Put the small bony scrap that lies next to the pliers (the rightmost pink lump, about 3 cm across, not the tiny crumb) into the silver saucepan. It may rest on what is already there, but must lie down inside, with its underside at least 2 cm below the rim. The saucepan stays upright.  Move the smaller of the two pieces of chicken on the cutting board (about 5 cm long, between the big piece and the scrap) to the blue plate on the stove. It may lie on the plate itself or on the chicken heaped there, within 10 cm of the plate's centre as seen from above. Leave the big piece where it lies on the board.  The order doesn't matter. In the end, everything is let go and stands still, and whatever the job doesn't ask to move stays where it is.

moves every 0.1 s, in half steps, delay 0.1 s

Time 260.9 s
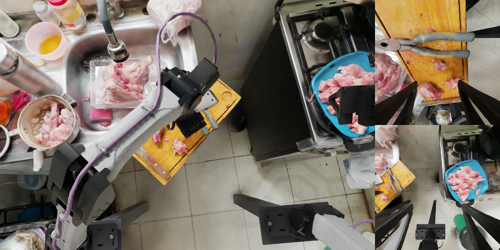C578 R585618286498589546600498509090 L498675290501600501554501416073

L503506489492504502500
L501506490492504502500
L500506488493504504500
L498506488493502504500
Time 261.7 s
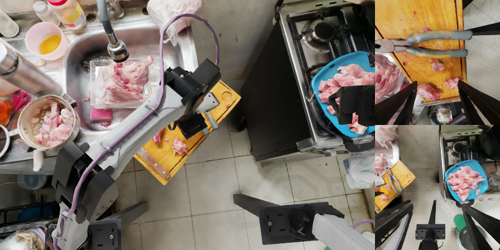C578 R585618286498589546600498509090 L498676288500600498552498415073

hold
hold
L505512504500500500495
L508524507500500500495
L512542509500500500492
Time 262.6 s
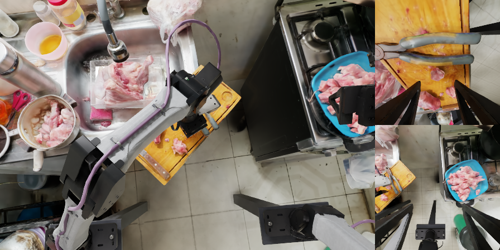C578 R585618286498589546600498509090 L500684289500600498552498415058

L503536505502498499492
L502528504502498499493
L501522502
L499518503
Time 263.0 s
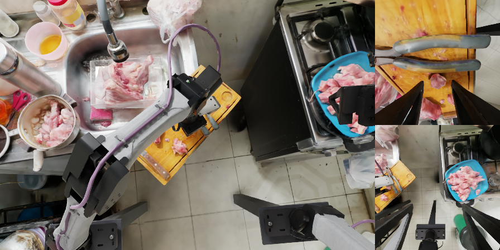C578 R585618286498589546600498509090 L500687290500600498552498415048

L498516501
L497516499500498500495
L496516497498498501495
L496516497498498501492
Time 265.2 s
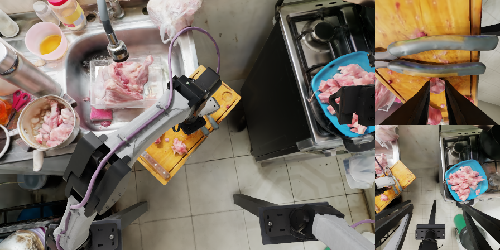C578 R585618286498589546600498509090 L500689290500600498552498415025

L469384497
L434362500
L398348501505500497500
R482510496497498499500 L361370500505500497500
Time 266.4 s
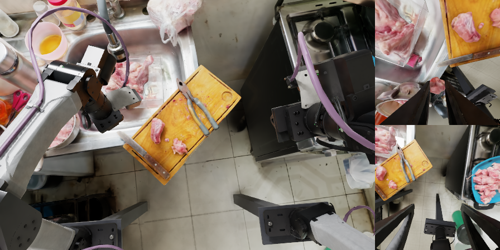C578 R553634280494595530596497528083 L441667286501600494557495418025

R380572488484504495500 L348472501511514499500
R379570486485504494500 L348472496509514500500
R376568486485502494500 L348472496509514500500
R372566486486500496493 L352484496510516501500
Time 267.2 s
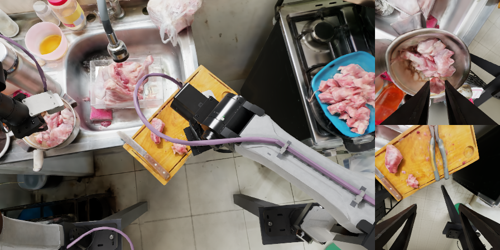C578 R511660274501600510592495538075 L394671284503600496556495417025

R405574484484496500500 L462564509506512503500
R436562487487498500500 L478550510506508503500
R454554491489498501500 L483536511506506503500
R469536494492498502500 L484522513506502503500
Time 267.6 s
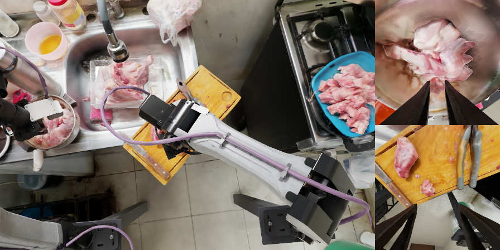C578 R499672272502600503591497541075 L391681285503600497552495415025

R477526495494498501500 L486518508
R484514495 L489512501
R488508495 L491508500
R493502495 L493504499
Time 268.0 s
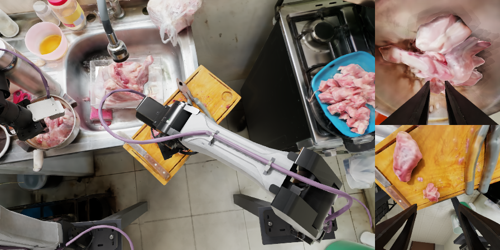C578 R497676272501600501591499541075 L390683285502600498552497415025

R495502496 L493502499
R495502496 L493502499
R497502495 L493500499
R499502494 L495500498
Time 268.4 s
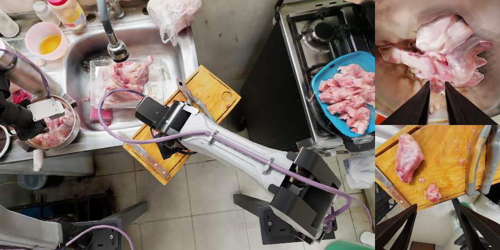C578 R496676272500600501591499541075 L390683286502600498552497414025

R502500495 L495500498
R504500495 L497500499
R504500498 L497500499
R505500497
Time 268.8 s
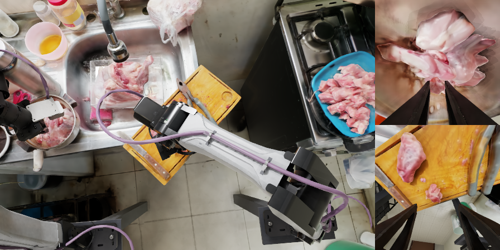C578 R495676272501600500591499542075 L390683285502600498552497415025

hold
hold
hold
hold
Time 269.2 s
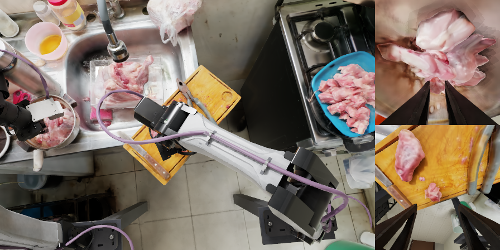C578 R496676271501600500591499542075 L389683285502600498552497415025

R495512496500500500495 L500500500500500500514
R489524492500500500495 L500500500500500500511
R485542490500500500492 L500500500500500500507
R484556488500500500492
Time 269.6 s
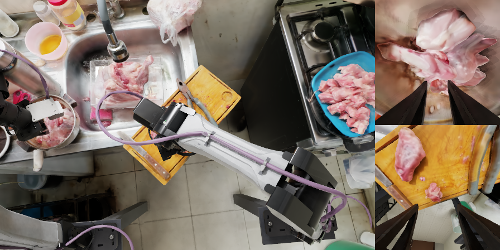C578 R495678271502600500591499542068 L389683285502600498552498415036

R491558491500500500492 L502484499
R493552495 L502466499
R494538501 L502428499
R495530503 L501392502
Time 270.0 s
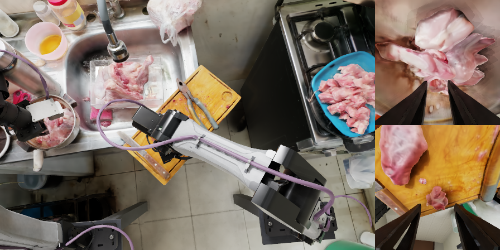C578 R494685269503600499591498542060 L390682285503600496552495415036

R496522502 L500380504
R498520501 L504382498
R500516500 L507410487
R502516499 L509434484
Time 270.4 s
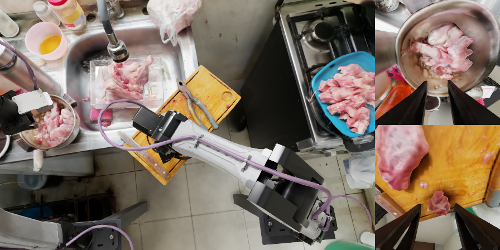C578 R493687270501600500591499542060 L388668287502600499552498415036

R504514498500500500495 L509456484
R504514498500500500495 L508464489
R505512497500500500492 L504466495
R504512498500500500492 L504466498
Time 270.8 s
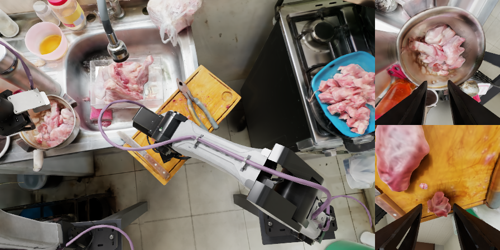C578 R493687270501600500591499542053 L389667286503600496552495415036

R504508498500500500492 L502466499
R498502501501500502492 L503468501505500502500
R498502501501500502492 L503470501505500502500
R500500500500500500492 L502478499
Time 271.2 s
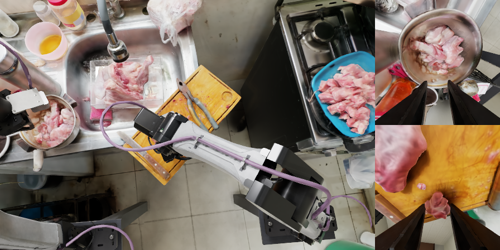C578 R493688269501600500591499542043 L389664286502600497552496415036

R500500500500500500492 L502490499
R500500500500500500492
R500500500500500500492 L501504502
R500500500500500500495 L501504502
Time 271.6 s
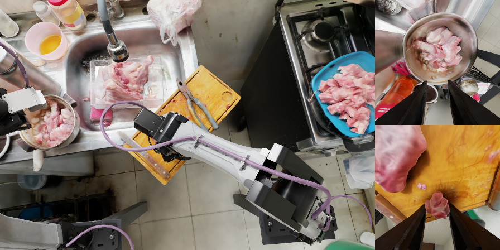C578 R493688269501600500591499542039 L389662285502600498552497415036

R500500500500500500495 L501504502
R500500500500500500506 L501504502
L501504502
L501504502
L501504502
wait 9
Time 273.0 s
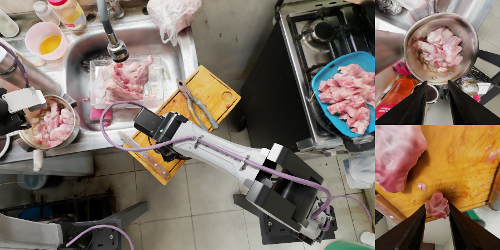C578 R493688269501600500591499542039 L389662286502600499552498415036

R503478501
R504456500
R515416506
R525376509
R555346522
R587334530
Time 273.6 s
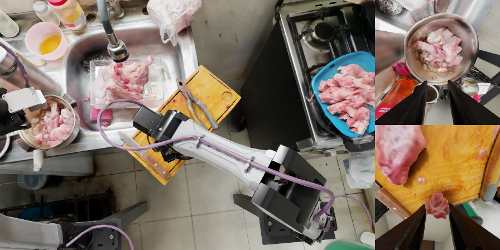C578 R495679270502600499591499542039 L389662286502600499552498415036

R633366539
R656402540
R670444535497494495500
R670466532497490495500
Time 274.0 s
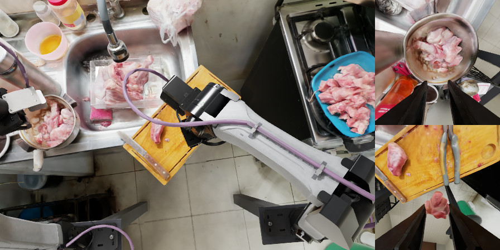C578 R517662278500600500593500537039 L389662286502600498552497415036

R665472535499488498500
R661468540500486500500
R657466542503486501500
R656468540503484501500
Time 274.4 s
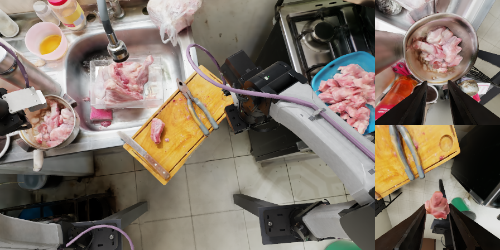C578 R543661286501600499594500535039 L389663285502600498552497415036

R658472535503482501500
R657472533500482500500
R655472534500480500500
R652468536502480499500
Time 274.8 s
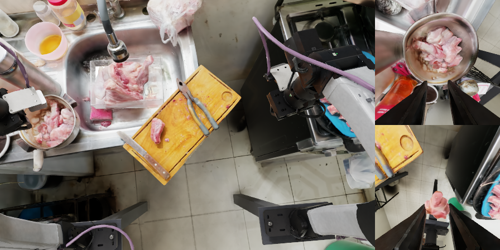C578 R573659294500600499594500535039 L389663285502600498552497415036

R651468543503480501500
R653476542500482500500
R654480539497482499500
R653482538497482499500
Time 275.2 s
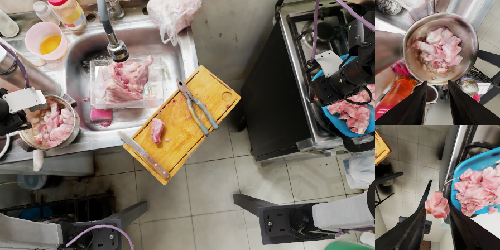C578 R596657301500600501594500535039 L389663285502600498552497415036

R636490533497482499500
R621498525497484499500
R587514514496486500500
R567524509496486500500
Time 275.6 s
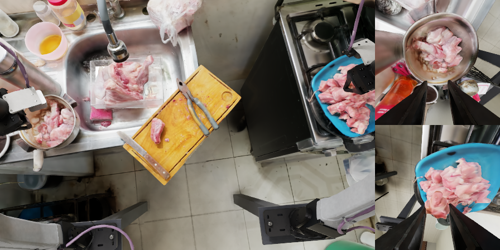C578 R617658308500600501593499538039 L389663285502600498552497415036

R539526501496488502500
R525524504500490500500
R516514505504494498500
R511512503
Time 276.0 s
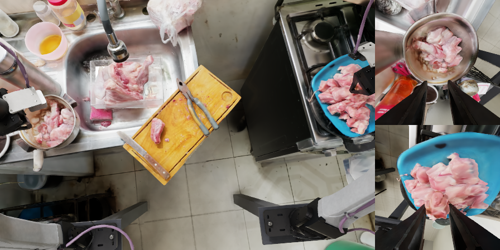C578 R622663308500600499591501541039 L389663285502600498552497415036

R509508500
R508504498
R508500498
R506500494
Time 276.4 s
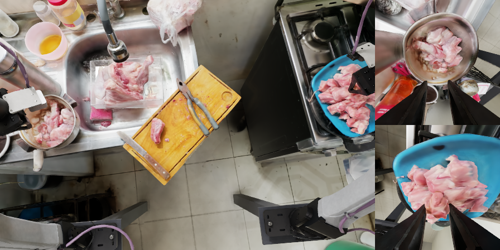C578 R622665309500600500591500542039 L389663285502600498552497415036

R506496494
R506496494
R506496494
R504496495
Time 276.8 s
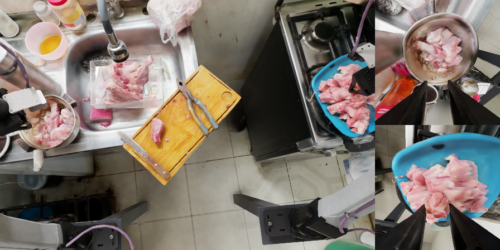C578 R623665309500600500591500542039 L389663285502600498552497415036

R501496497
R499496498
hold
hold
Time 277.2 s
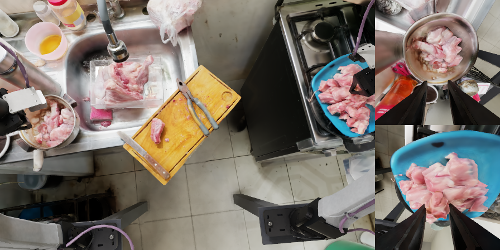C578 R623665308500600500591500542039 L389663285502600498552497415036

hold
hold
hold
hold
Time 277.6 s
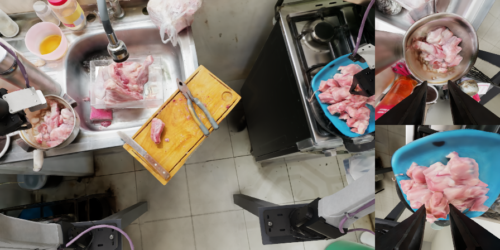C578 R623665308500600500591500542039 L389663285502600498552497415036

hold
hold
hold
R499502498498500501514
R499502498498500501514
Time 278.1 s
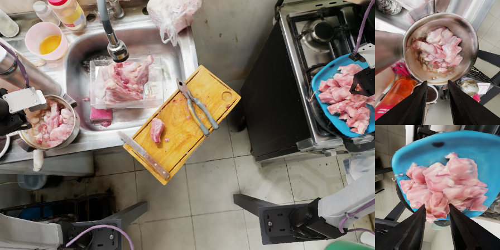C578 R623664308500600500591500542043 L389663285502600498552497415036

R499492498498500501509
R499482498
R499458498
R498440496
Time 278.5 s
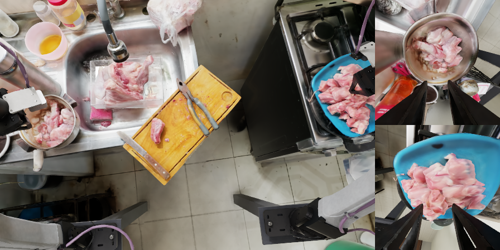C578 R623661309500600500591500542052 L389663285502600498552497415036

R496440493
R493450488495500503500
R490474482491500505500
R490490482491500505500
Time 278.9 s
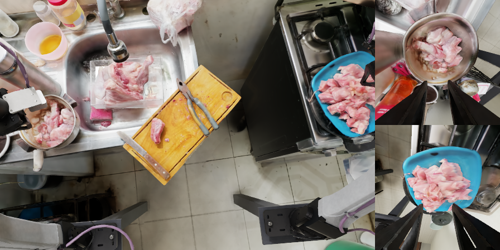C578 R624651310501600503591498542052 L389663285502600498552497415036

R492502486493500504500
R495504491495500503500
R497504495
R498504496
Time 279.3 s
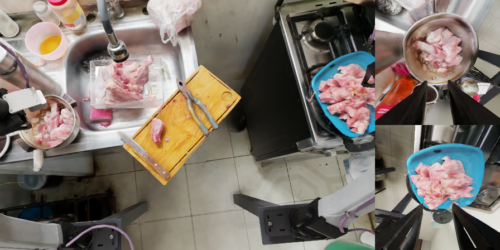C578 R623651308500600500591500542052 L389663285502600498552497415036

R499504498
R499504498
hold
hold
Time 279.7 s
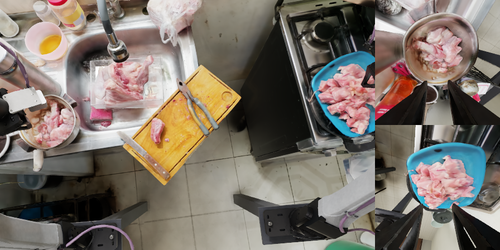C578 R623651308500600500591500542052 L389663285502600498552497415036

hold
hold
hold
hold
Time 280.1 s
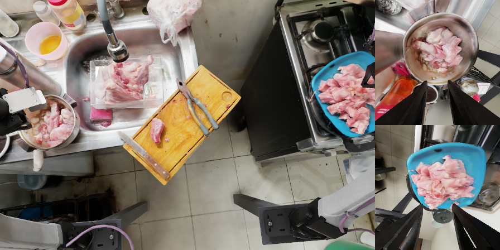C578 R623651308500600500591500542052 L389663285502600498552497415036

hold
hold
hold
hold
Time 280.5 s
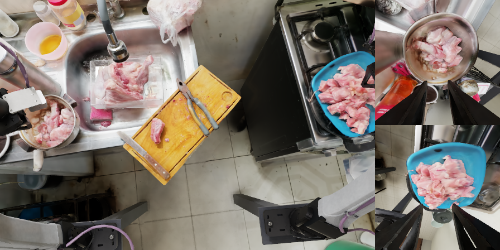C578 R623651308500600500591500542052 L389663285502600498552497415036

done
